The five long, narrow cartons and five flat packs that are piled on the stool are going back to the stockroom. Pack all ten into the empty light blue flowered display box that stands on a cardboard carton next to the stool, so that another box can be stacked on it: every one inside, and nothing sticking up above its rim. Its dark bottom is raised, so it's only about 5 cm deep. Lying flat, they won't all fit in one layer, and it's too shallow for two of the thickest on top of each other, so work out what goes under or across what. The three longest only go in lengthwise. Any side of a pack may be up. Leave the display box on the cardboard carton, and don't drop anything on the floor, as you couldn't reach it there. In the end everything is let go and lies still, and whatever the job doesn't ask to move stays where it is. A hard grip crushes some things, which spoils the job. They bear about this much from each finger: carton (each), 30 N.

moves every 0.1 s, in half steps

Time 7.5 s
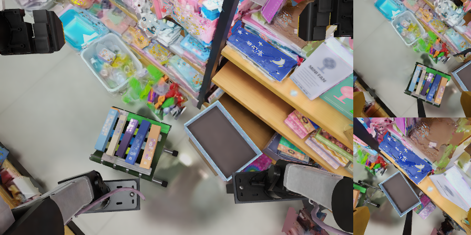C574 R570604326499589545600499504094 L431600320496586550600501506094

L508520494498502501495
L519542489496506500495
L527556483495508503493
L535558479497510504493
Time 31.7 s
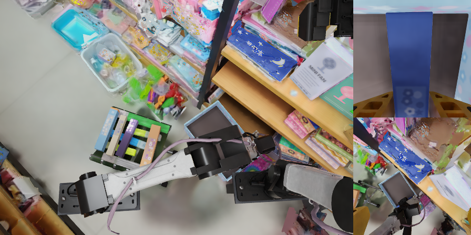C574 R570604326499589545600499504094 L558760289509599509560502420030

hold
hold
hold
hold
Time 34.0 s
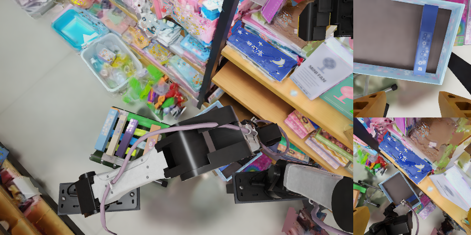C574 R570604326499589545600499504094 L546719289507599510572501431051

L446440516506478495500
L440452513507480497500
L433454513506480495500
L420454513507480497500
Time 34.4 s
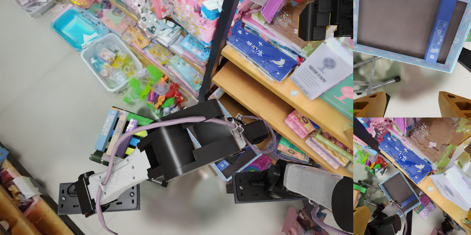C574 R570604326499589545600499504094 L534714289506599511578502437051

L419454516507480497500
L419460516507480497500
L416466515508480494500
L414472514508480494500
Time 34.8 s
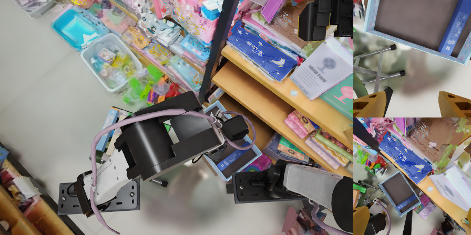C574 R570604326499589545600499504094 L521710290506599512583502444051

L411476513507480497500
L413480512507480497500
L413482512507480497500
L410484511507480497500
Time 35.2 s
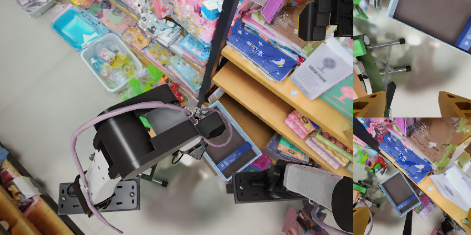C574 R570604326499589545600499504094 L506709291506599514588502453051

L410486511508482498500
L409490509508482498500
L409492509508484498500
L411496508508486498500
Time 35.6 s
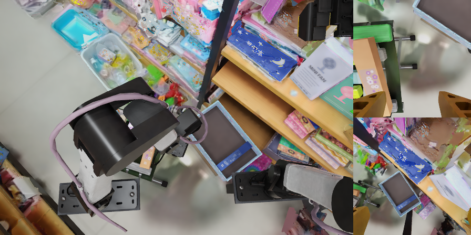C574 R570604326499589545600499504094 L492710293505599516593501463051

L413498507506488499500
L422500503506492499500
L432502501504494500500
L446506499504496500500
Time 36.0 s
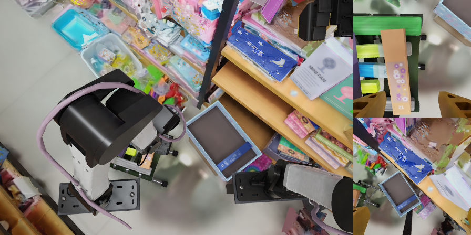C574 R570604326499589545600499504094 L480711295505598519595501470051

L453510498504496500500
L465510492
L468518484497498504500
L477520484
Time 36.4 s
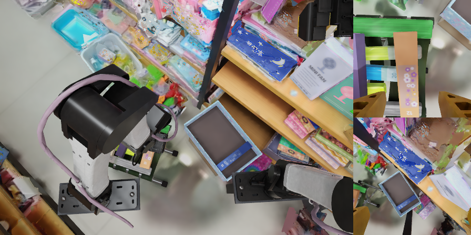C574 R570604326499589545600499504094 L476713296505598521596501472051

L480516485
L483508482
L486502484
L489500485
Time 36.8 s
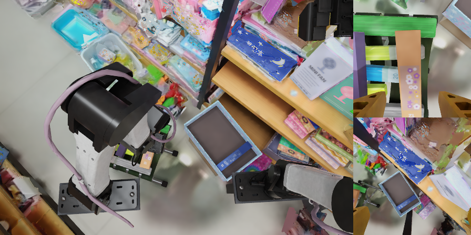C574 R570604326499589545600499504094 L476715296504598521596502472051

L489500485
L487500486
L490498489
L496506495500498500500
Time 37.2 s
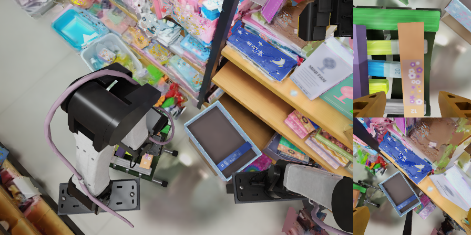C574 R570604326499589545600499504094 L474715294504598520596502472051

L500510500
L500514500500496500500
L500516500
L502516504
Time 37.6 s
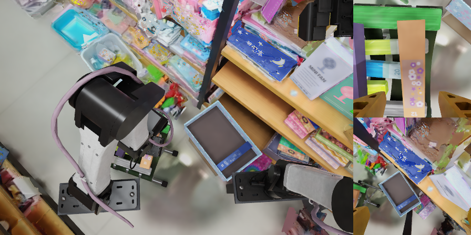C574 R570604326499589545600499504094 L474717294504598520596502472051

L504510505
L505508506
L507510510
L507508510
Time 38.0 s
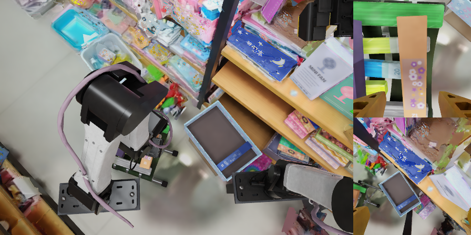C574 R570604326499589545600499504094 L473719293503598519596502472051

L507504510
L510500513
L510500513
L510500513
L510500513
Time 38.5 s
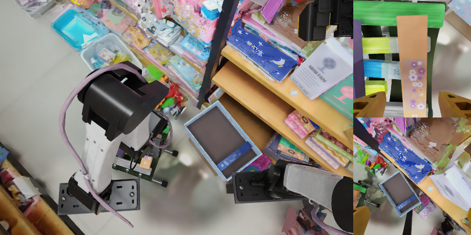C574 R570604326499589545600499504094 L473719293503598519596502473051

L507500510
L504500505
L501502502
hold
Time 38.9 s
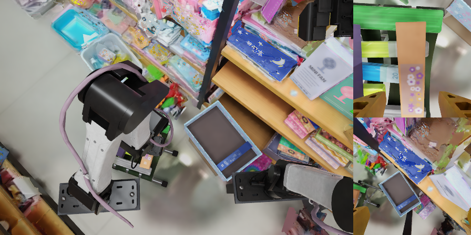C574 R570604326499589545600499504094 L474719294504598520597501474051

hold
hold
hold
L501514502
L499528503
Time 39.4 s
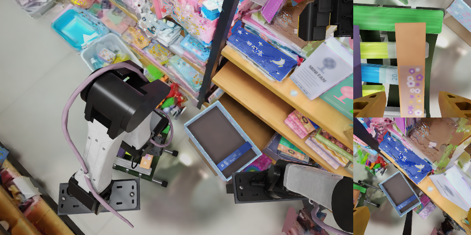C574 R570604326499589545600499504094 L474721295504598521597501474051

L498536501
L496532497
L497520499
L497516499
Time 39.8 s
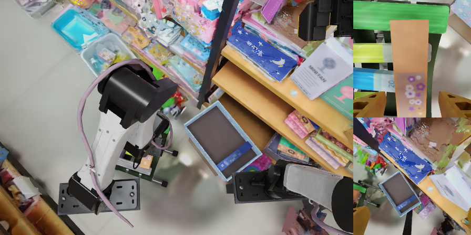C574 R570604326499589545600499504094 L474726295504598520597501474051

L497516499
L497514499
L496514497
L497514499
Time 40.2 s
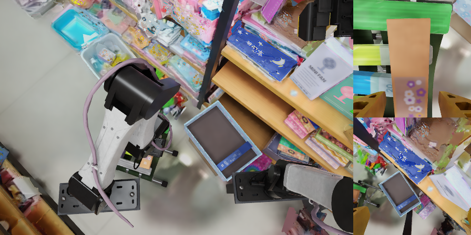C574 R570604326499589545600499504094 L474728295504598520597501474051

L497510499
L495510498
L496510500
L495508498
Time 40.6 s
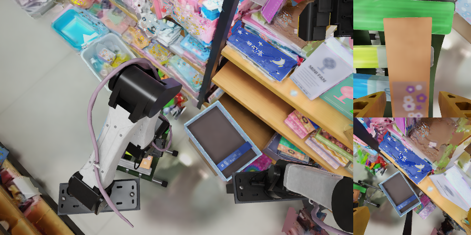C574 R570604326499589545600499504094 L474730295504598520597501474051

L495504498
L496500500
hold
hold
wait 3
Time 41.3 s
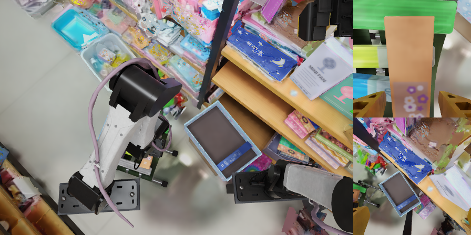C574 R570604326499589545600499504094 L474730295504598520597501474051

hold
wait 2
L499500498500500500495
L499500498500500500495
L499500498500500500493
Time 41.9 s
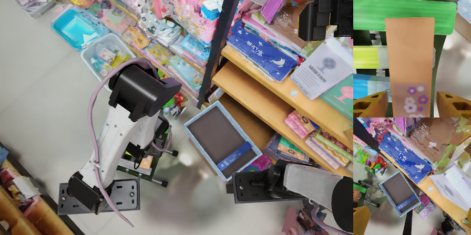C574 R570604326499589545600499504094 L474730295504598520597501474046

L498500496498500501493
L498500496498500501493
L498500496498500501493
L498500496500500500493
